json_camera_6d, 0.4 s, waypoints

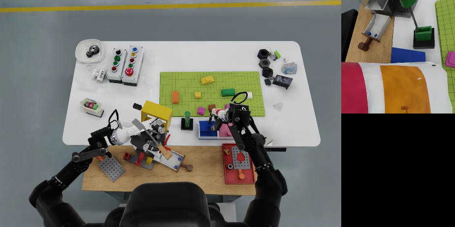R 172 59 1196, -65 54 53, -4 -72 69, 18, tips -70 114 181, -80 163 200, -69 120 145, -87 120 134, -108 124 127. L -33 108 879, 61 62 -50, 69 -72 -7, 16, tips -1 144 169, 5 186 182, 17 144 132, 32 153 122, 53 161 116. Camera 1207, -2 -41 -91
{"right": {"position": [0.172, 0.059, 1.196], "rotation": [-0.759, -0.429, -0.490, -0.039, -0.721, 0.692], "gripper": 0.018, "thumb": [-0.070, 0.114, 0.181], "index": [-0.080, 0.163, 0.200], "middle": [-0.069, 0.120, 0.145], "ring": [-0.087, 0.120, 0.134], "little": [-0.108, 0.124, 0.127]}, "left": {"position": [-0.033, 0.108, 0.879], "rotation": [0.401, 0.300, 0.865, 0.686, -0.725, -0.066], "gripper": 0.016, "thumb": [-0.001, 0.144, 0.169], "index": [0.005, 0.186, 0.182], "middle": [0.017, 0.144, 0.132], "ring": [0.032, 0.153, 0.122], "little": [0.053, 0.161, 0.116]}}

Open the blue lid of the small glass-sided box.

{"right": {"position": [0.174, 0.054, 1.194], "rotation": [-0.764, -0.434, -0.478, -0.035, -0.711, 0.702], "gripper": 0.046, "thumb": [-0.071, 0.108, 0.181], "index": [-0.080, 0.175, 0.201], "middle": [-0.069, 0.120, 0.145], "ring": [-0.087, 0.120, 0.134], "little": [-0.108, 0.124, 0.127]}, "left": {"position": [-0.033, 0.107, 0.878], "rotation": [0.400, 0.297, 0.867, 0.686, -0.725, -0.068], "gripper": 0.001, "thumb": [-0.001, 0.144, 0.169], "index": [0.005, 0.186, 0.182], "middle": [0.017, 0.144, 0.132], "ring": [0.032, 0.153, 0.122], "little": [0.053, 0.161, 0.116]}}
